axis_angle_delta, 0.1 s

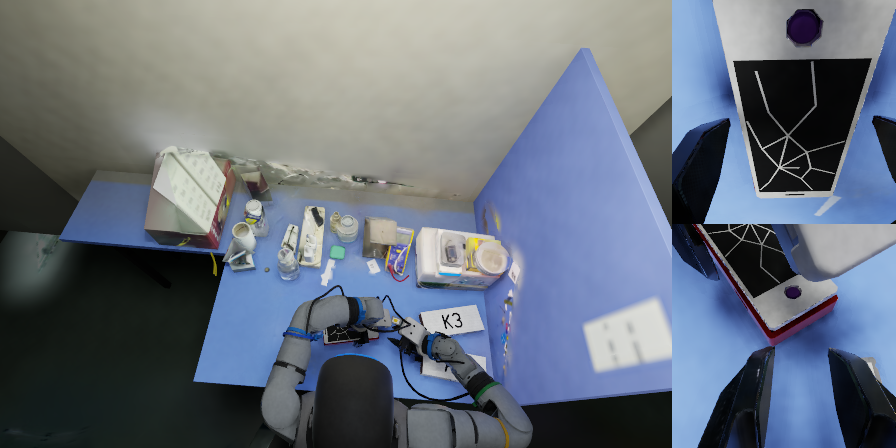R 220 -118 59, 32 72 -62, 91 -41 0, 30. L 233 -7 33, -3 11 -99, -98 -19 0, 81. Camera 6 42 1026, 50 2 -87, 8 -100 2

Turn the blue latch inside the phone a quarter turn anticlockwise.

left position: 0.0 0.0 0.0; gripper: 7.9
